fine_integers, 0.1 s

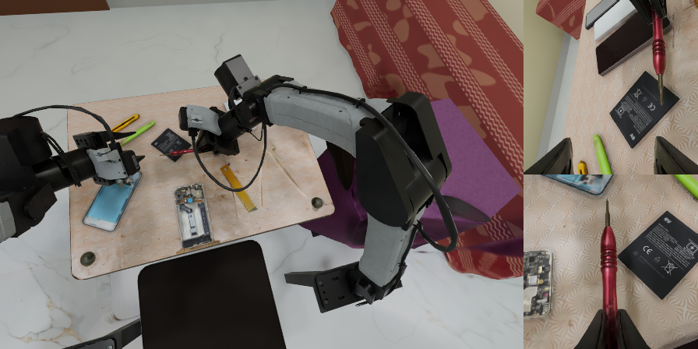R 379 -16 74, 1 70 -71, 100 -3 -2, 8. L 393 121 105, 48 -75 -46, -75 -8 -65, 51. Camera 91 -22 614, 33 -21 -92, -25 -96 12
37885,-1630,7438,-18023,-17247,-7120,847,39303,12098,10496,15932,-20697,15796,5135

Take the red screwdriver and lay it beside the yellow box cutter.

38792,661,8426,-17782,-17094,-7496,0,38947,7734,11554,13566,-22190,17790,5232
